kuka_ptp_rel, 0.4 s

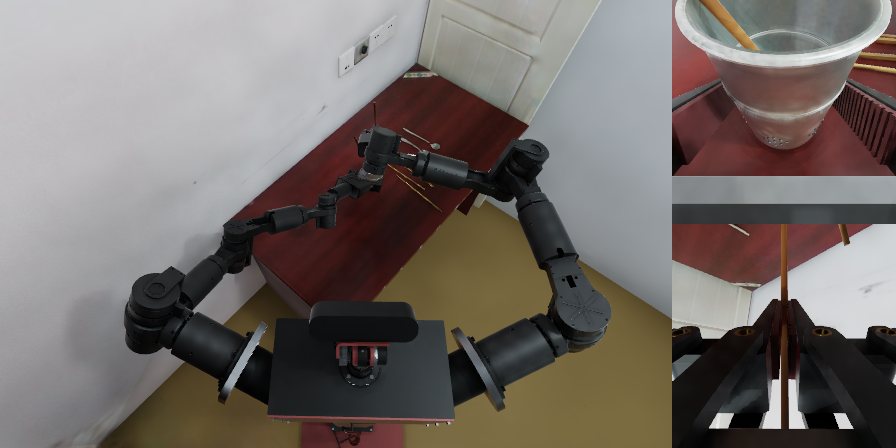R joints -3 74 27 -72 25 87 -108, 713 -62 337, 85 -7 -53, 1 99 -10, 4. L joints 23 94 -12 -33 -17 21 -70, 726 -71 51, 67 -46 -58, -56 -83 0, 76. Camera -170 24 1293, 48 3 -88, 2 -100 -2

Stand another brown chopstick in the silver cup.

R: PTP_REL {A1 -2.71, A2 3.90, A3 -1.22, A4 5.59, A5 -2.35, A6 -2.95, A7 0.00}
R: GRIP(0.0)
L: GRIP(34.5)
